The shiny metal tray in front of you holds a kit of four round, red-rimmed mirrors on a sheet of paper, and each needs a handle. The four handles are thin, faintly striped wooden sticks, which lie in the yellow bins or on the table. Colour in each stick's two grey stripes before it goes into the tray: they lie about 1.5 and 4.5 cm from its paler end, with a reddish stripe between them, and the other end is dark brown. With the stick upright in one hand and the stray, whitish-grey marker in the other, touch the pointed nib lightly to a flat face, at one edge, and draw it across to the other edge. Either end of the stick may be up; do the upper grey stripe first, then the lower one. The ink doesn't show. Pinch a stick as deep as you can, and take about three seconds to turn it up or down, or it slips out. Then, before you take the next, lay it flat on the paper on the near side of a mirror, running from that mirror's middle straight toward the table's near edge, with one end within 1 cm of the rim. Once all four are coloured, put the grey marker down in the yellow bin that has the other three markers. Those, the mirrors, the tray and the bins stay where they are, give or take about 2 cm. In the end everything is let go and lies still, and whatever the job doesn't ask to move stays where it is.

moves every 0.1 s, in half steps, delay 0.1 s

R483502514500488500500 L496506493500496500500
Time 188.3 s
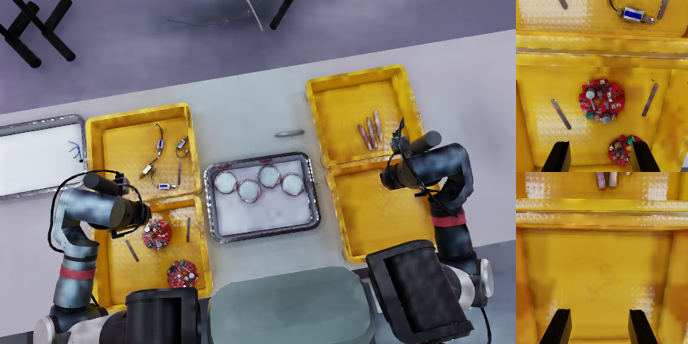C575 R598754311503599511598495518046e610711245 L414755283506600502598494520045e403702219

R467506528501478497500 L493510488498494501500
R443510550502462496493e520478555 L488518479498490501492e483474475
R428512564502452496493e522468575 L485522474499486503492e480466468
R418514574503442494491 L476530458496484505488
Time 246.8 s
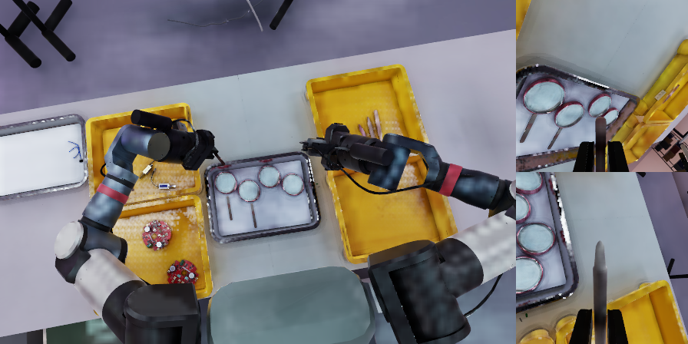C575 R541743335450575544513457589010e625675274 L469752331558580515556447564007e411697261

L549468505487474464493
L545470502487476464493
L540472502484476463493
L539472501481478462493
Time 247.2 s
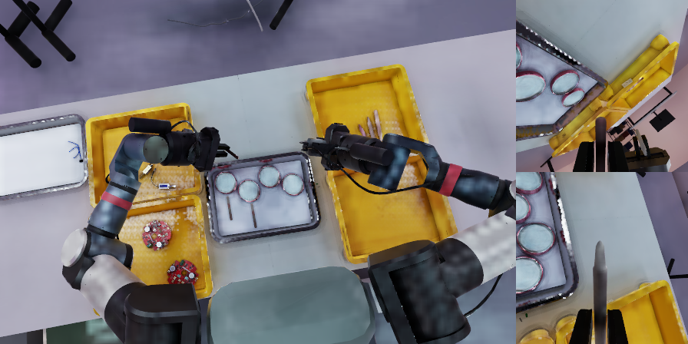C575 R541743335450575544513457589010e625675274 L479746332574565519529444578007e413701258

L535474501479480463493
L532476500479480463493
R478496501 L528476500478482462493e527534482
R456492504 L527476499478484462493
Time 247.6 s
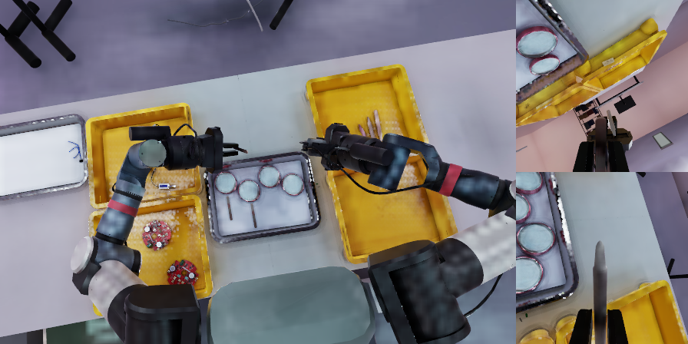C575 R541743335451575544513457589010e625676275 L486741331586547522503453588007e416707254

R420482504 L524478498476486461493
R400478506500500500491 L519480496476486461493
R398476503 L513482495474490462493
R410480503 L510482494474492462493
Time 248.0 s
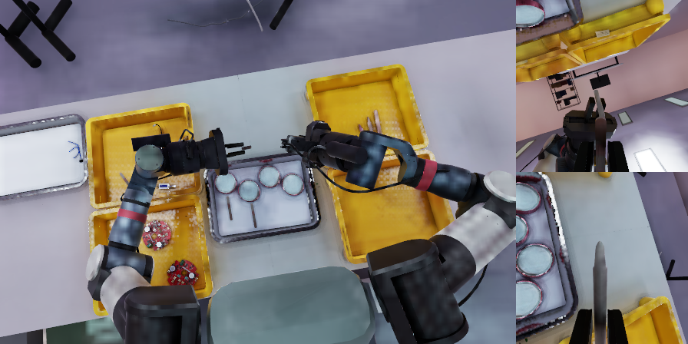C575 R529741336452576544513457589010e618685281 L490737330593528524485469594007e421712251

R433488499 L509482495475494464493
R446490494 L506484494475494464493
R458496487 L502486496482496471493
R462498485e466530505 L501490497486498480493
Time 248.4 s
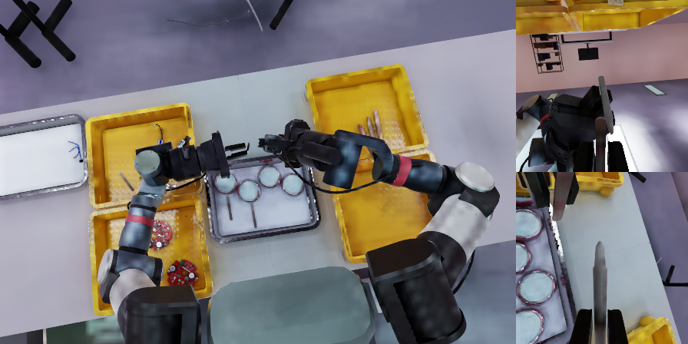C575 R514738336451575544513457589010e607693287 L492734328597506525475494597007e426716249

R465498483e470528503 L500492500494500490493
R469498485
R482498492 L499496503
R491498496 L499496503
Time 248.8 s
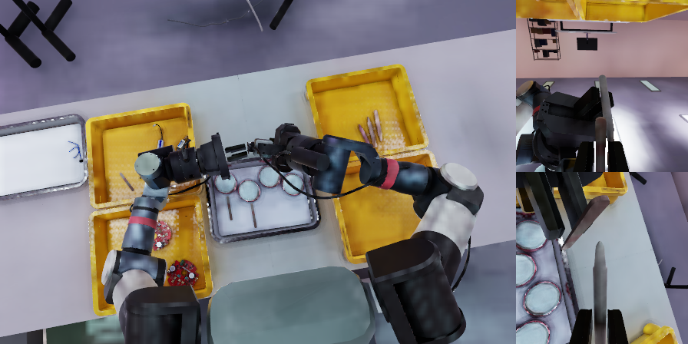C575 R508738333451575544513457589010e602697288 L493733328597501525475501597007e427717249

L498496504
L499496503
hold
hold
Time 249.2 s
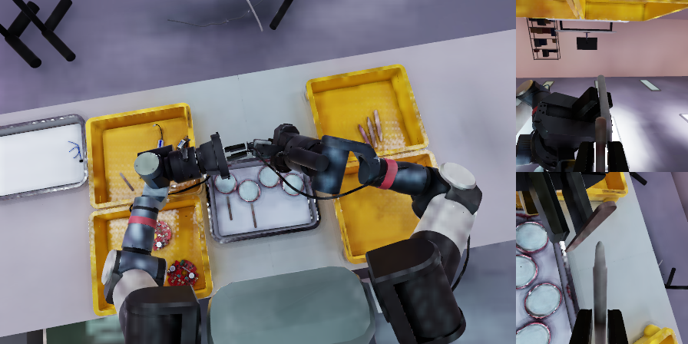C575 R507738333451575544513457589010e601697288 L492733328597501526474500597007e427717249

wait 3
R500500496
R499500494
R498502492
R498504492
R499502494
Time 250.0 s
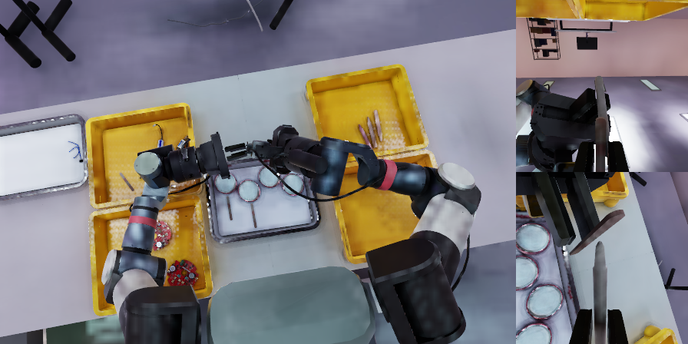C575 R507738332451575544513456589010e601697288 L492733328597501525475500597007e427717249

R498502497
hold
hold
hold
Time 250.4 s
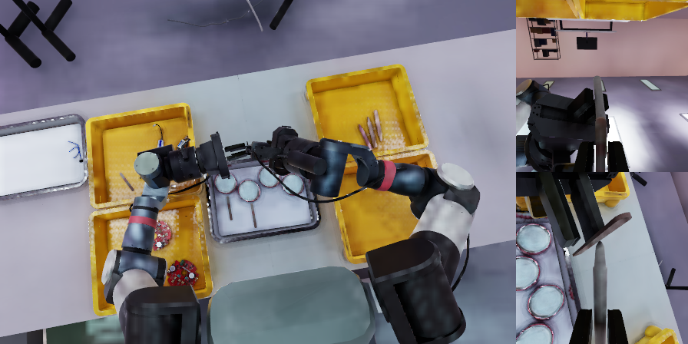C575 R507738331451575544513456589010e600698288 L492732328597501526474500597007e427717249

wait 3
R499500498
R500500496
R502500495
R501500493
R501500493
R502500495
R502500495
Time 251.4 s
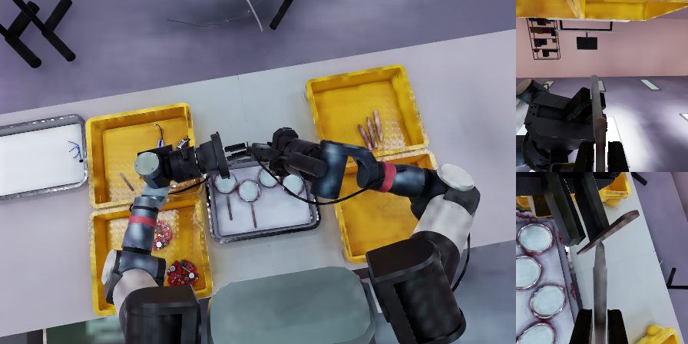C575 R507738330451575544513456589010e601698288 L492732328597501526474500597007e427717249

R500500496
hold
hold
hold
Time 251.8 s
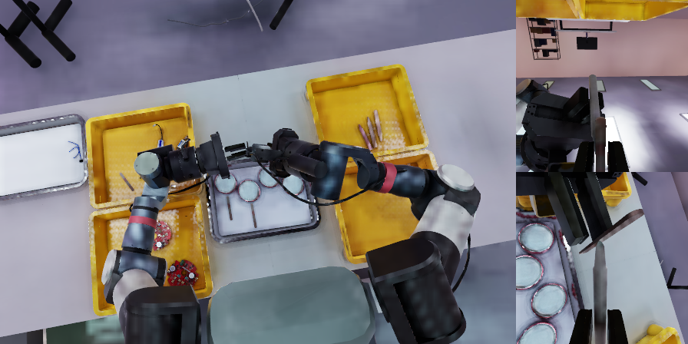C575 R507738330451575544513456589010e601698288 L492732328597501526474500597007e427717249

hold
R501498497
R502498495
R502500495
R502500496
R507500501
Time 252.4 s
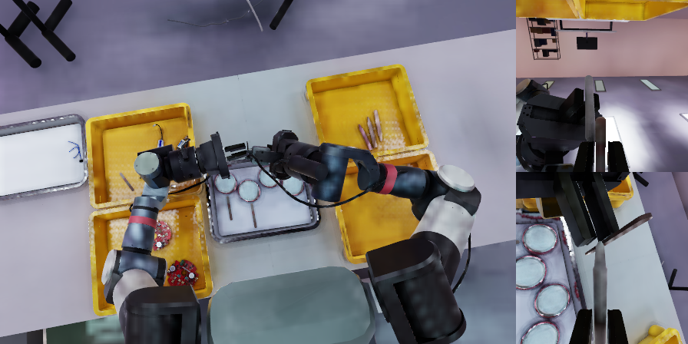C575 R507738328450575543513457589010e601698287 L492732328597501526474500597007e427717249

R511500503
R513506511
R513512518
R510522522
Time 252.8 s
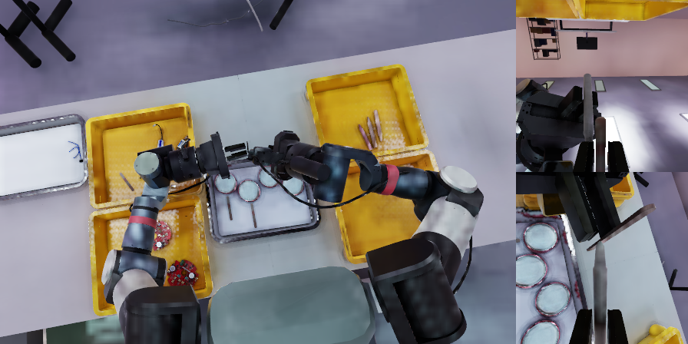C575 R508738328450575543512457589010e602698287 L492732328597501526474500597007e427717249

R506526522
R501528518
R497526515
R496518509
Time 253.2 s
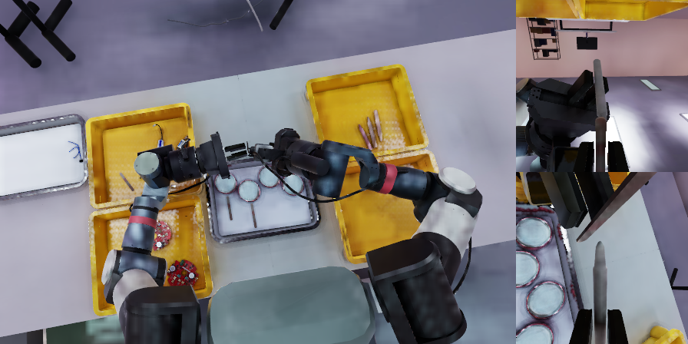C575 R508744332450575543513457589010e602699286 L492732328597501526474500597007e427717249

R496510505
R499504503
hold
R502500503
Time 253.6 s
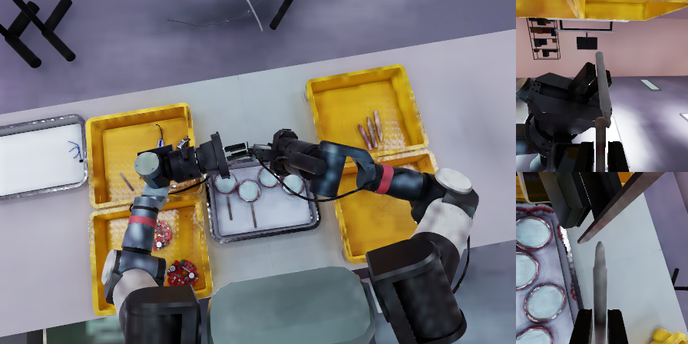C575 R507746332451575543513457589010e601700286 L492732328597501526474500597007e427717249

R502500503
R502500503
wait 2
R500500500
R498500497
R496500493
R495500491
R496502493
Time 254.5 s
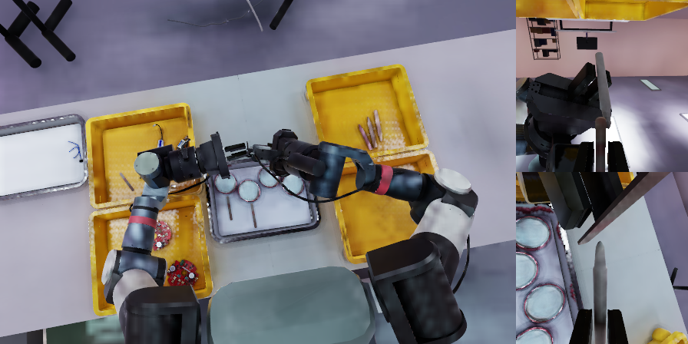C575 R507746332451575544513456589010e600701286 L492732328597501526474500597007e427717249

R494502494
R495500496
R496500498
hold
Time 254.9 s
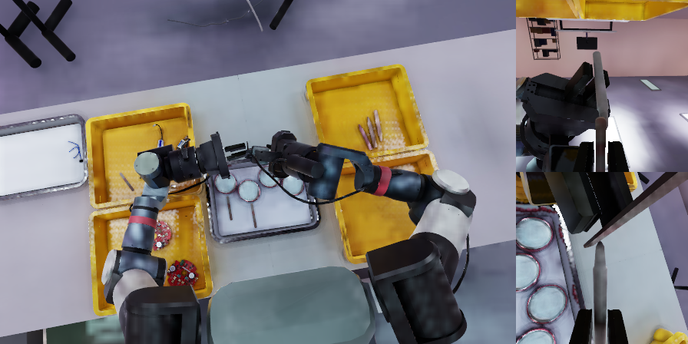C575 R507746331451575544513457589010e600701286 L492732328597501526474500597007e427717249

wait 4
R499500498
R500500496
R502500495
R503500494
R502500492
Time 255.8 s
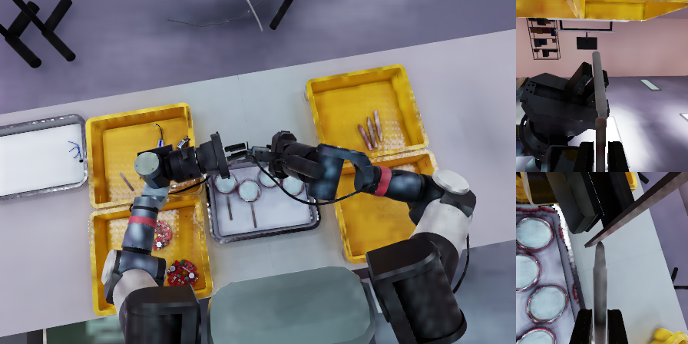C575 R507746331451575544513456589010e600701285 L492732328597501526474500597007e427717249

R503500494
R502500495
R502500496
hold
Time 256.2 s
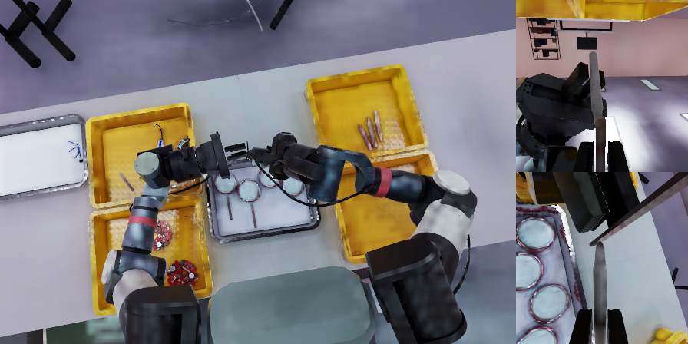C575 R507746330451575544513456589010e600701285 L492732328597501526474500597007e427717249

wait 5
R501500497
hold
R501500497
R502500496
R505500497
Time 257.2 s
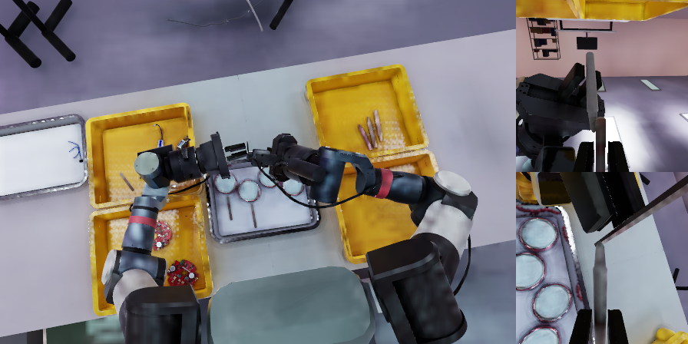C575 R507746329451575544513457589010e601701285 L492732328597501526474500597007e427717249

R510502501
R529502507
R545500514
R579500522 L512504498505500509493
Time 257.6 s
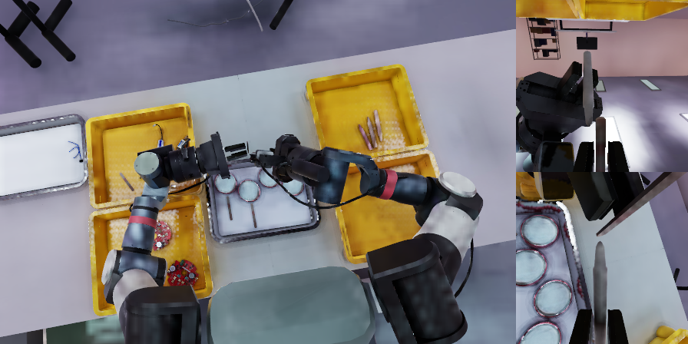C575 R510746329450575543513457589010e605699283 L492732328597501526474500597007e427717249

R603496527 L524508498513500518493
R617494528 L537512493518502529493
R614490523 L543516491522504536493
R598492518500502500491 L544516489523506537493
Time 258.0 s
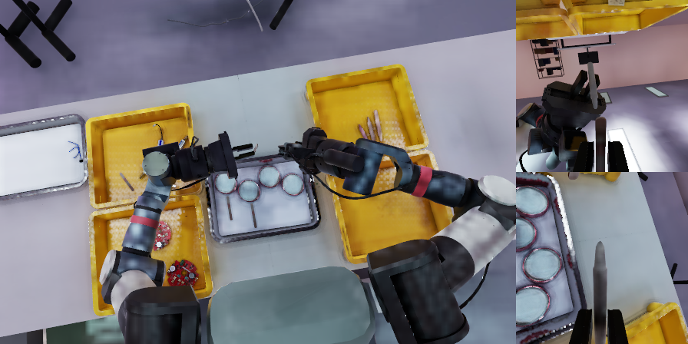C575 R529744333450575543513457589010e618687278 L499734328596513526476486596007e426716249

R584494514e539438471 L538516490524508539493
R561496511e525458479 L535516489524510539493
R544498509 L534518490522512538493
R524498505 L530522488522514538493
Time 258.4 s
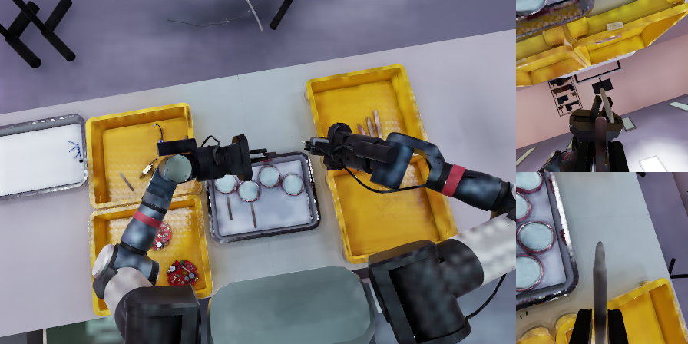C575 R544743335449575543513457589010e626675273 L507738326590535524488466593007e424714251

R511498503 L525522488522516538493
L523524487522518538493
L520524486521518537493
L516528484519520538493
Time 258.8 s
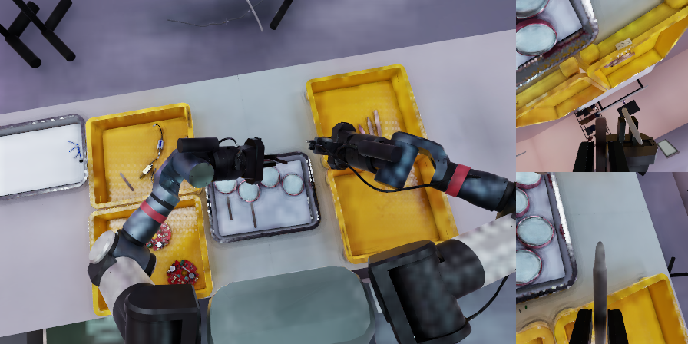C575 R546743336450575543513457589010e627673273 L512743323580555522510451587007e423710257

L513530483517522539493
L510530485514524538493
L511530482513524536493
L507534484513526534493e528494530
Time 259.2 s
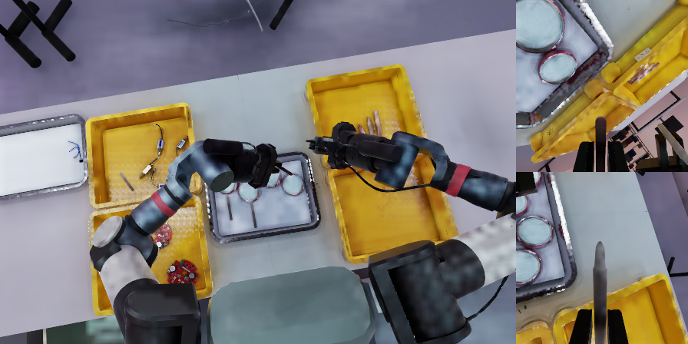C575 R546743336450575543513457589010e627673273 L515750320566573517537448577007e426707264

L505536481513528534493e532494528
L502540483511528535493
L498542480509528536493
L496542481506528536493
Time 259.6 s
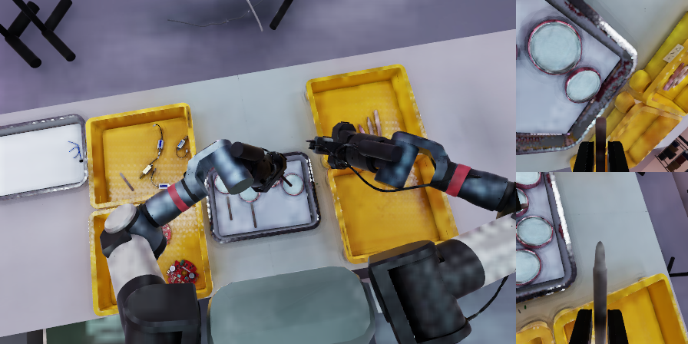C575 R546743336450575544513457589010e627673273 L515758316548587513564455563007e432705270

L496542481505530534493
L494546481503532533493
L491548480501532534493
L489550481501532534493
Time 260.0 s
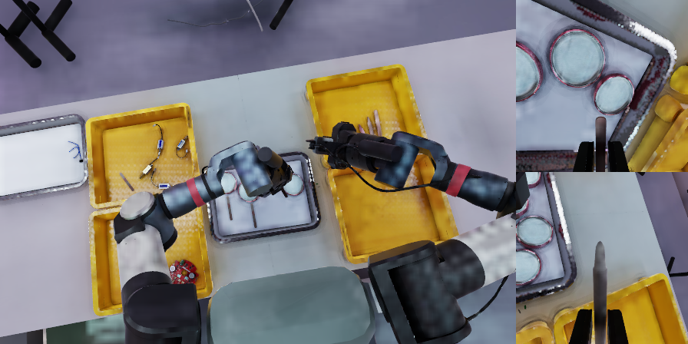C575 R546743336450575544513457589010e627673273 L514767311528596507585472545007e440703276

L491550480500532532493
L492548482498528529493
L491542484496526525493
L491530489496518518493
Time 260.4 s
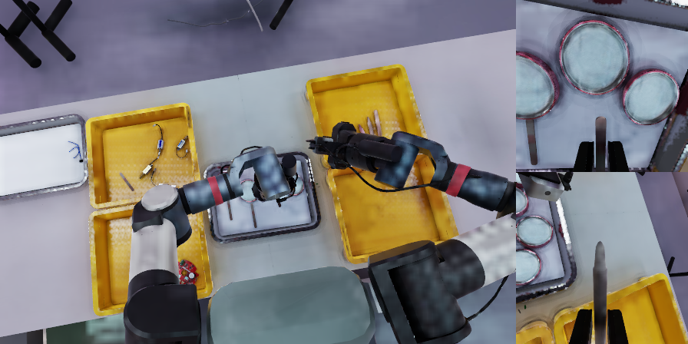C575 R546743336450575544513457589010e627673273 L512777307508600502597492525007e449702279

L495522491498512513493
L496510498499506507493
L497504499
hold
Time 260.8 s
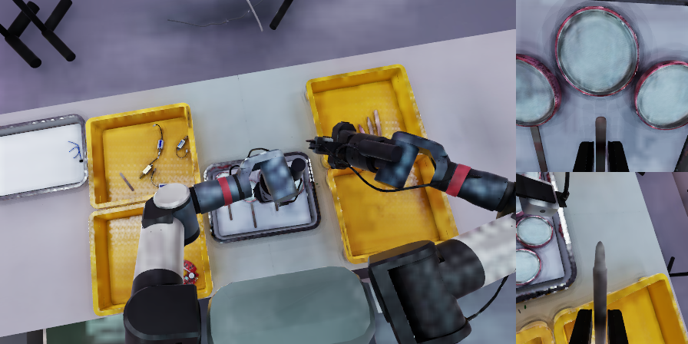C575 R546743336450575544513457589010e627673273 L512781306501600500599499517007e454702279

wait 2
L497512499
L496524498
L499532494498500501493
L499534494
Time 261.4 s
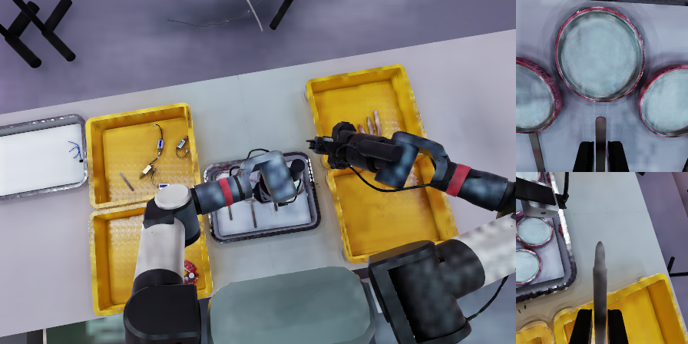C575 R546743336450575544513457589010e627673273 L511784306500600501598500517007e455703279

L500528496
L498522497
L499514498
L501510497
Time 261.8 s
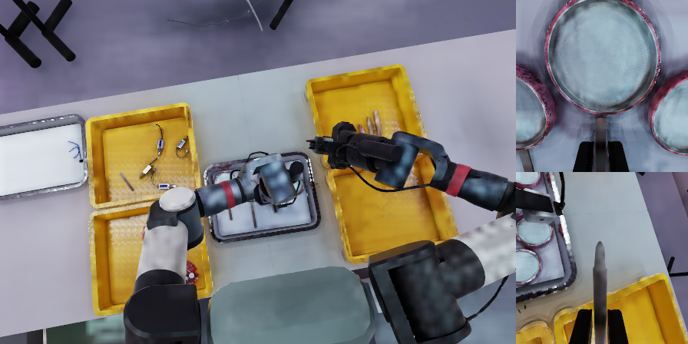C575 R546743336450575544513457589010e627673273 L511788305500600500598500517007e456704278

L502506499
hold
hold
hold
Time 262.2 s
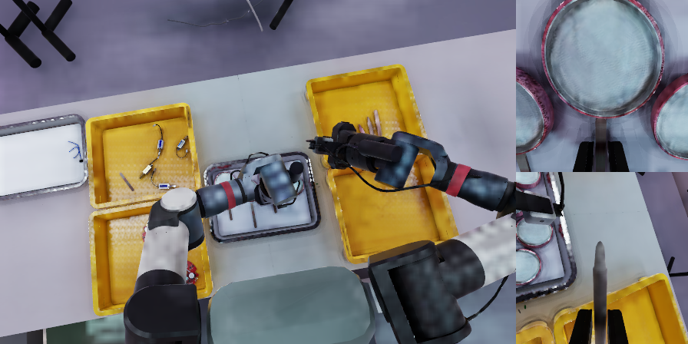C575 R546743336450575544513457589010e627673273 L511789305500600500598500517007e457705277

L502500499500500500514
L502500499500500500507
hold
hold
L497480499500500500505
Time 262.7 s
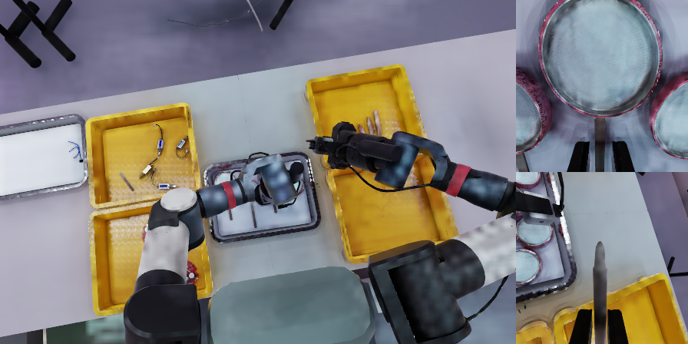C575 R546743336450575544513457589010e627673273 L511789305500600500599500517014e456705277

L497460499500500500506
L482426505502496499500
L468402509503490501500
L430412514503486501500
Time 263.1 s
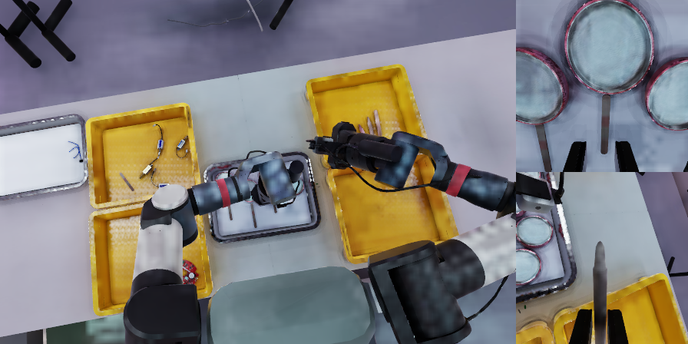C575 R546743336450575544513457589010e627673273 L509779304499600500598501520019e451702279

L405428515504484500500
L374464516504482502500
L369488512504484502500
L362500512501484502500
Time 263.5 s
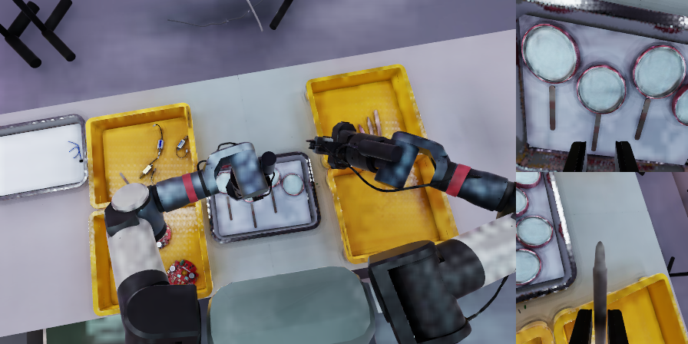C575 R546743336450575544513457589010e627673273 L489768307499600502595501530019e432696278

L365500512503486501500
L365500512504484502500
L365498510503484501500
L365498512503484501500
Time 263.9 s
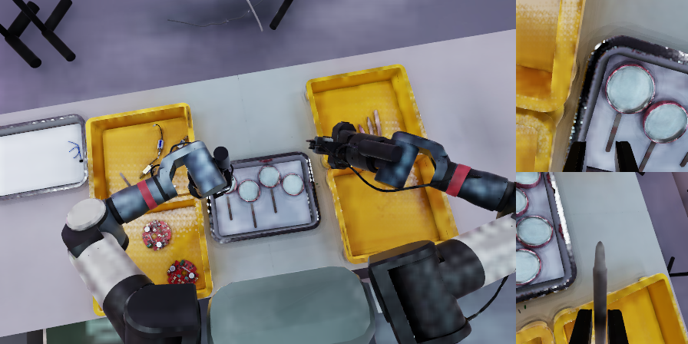C575 R546743336450575544513457589010e627673273 L462768310498600504592501540019e414691269

L362498512504484502500e440476442
L364498511504484502500e451480445
L365500510503482501500
L364498511503482501500
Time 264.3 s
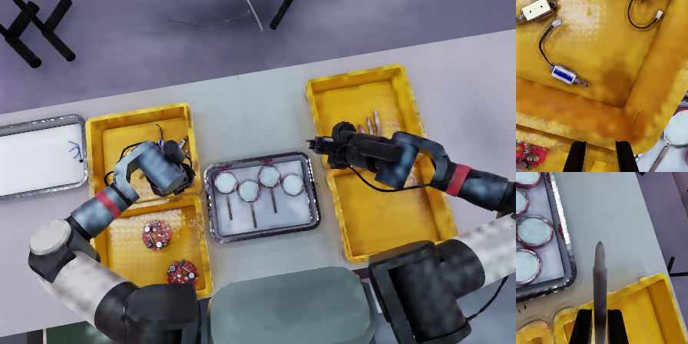C575 R546743336450575544513457589010e627673273 L438768312497600506588500547019e403686259

L364498511503482501500
L373500512503484501500
L386504509503486501500
L408508508503488501500
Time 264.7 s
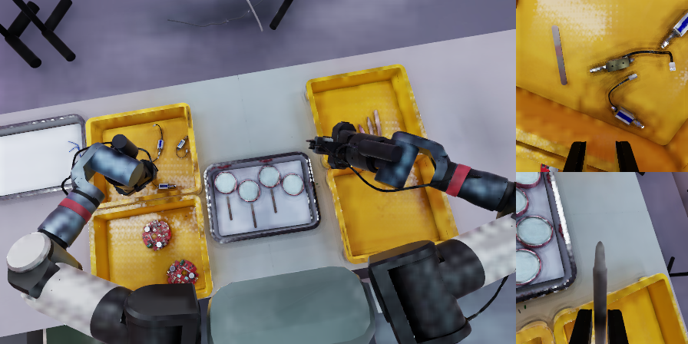C575 R546743336450575544513457589010e627673273 L412768314496600507582499557019e397681252

L425510506501490502500
L451508507503494501500
L466506505502494499500e503514498
L486504503e503512498
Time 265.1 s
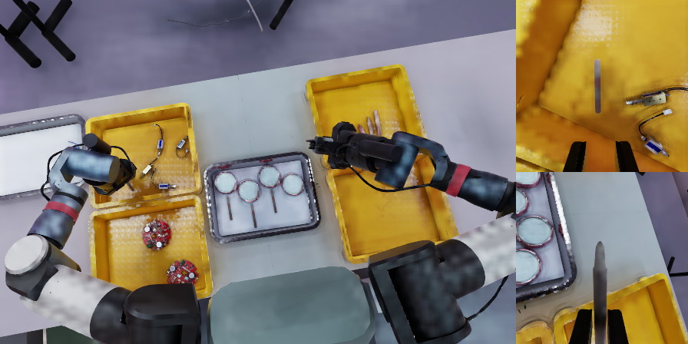C575 R546743336450575544513457589010e627673273 L395770315495600508578499562019e396681251

hold
hold
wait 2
L496516509
L489532518
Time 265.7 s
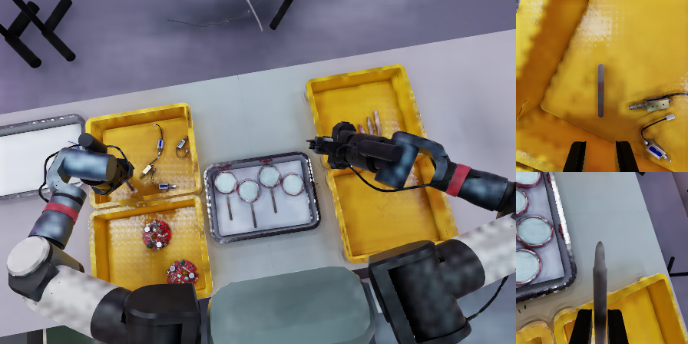C575 R546743336450575544513457589010e627673273 L393771316495600508578499563019e397683252

L485550527501502502500
L480560534
L489562525
L498554517
